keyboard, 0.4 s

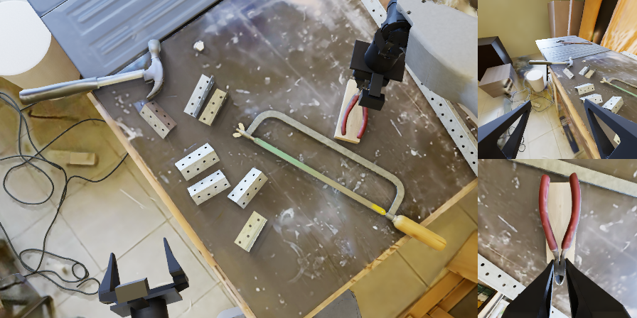R 270 871 321, -4 98 -17, -96 1 27, 19. L -165 751 -26, -26 34 91, 96 2 27, 89. Camera 914, 0 98 18, 100 0 0

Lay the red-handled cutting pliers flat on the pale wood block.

R> d1 f1 e1 x19
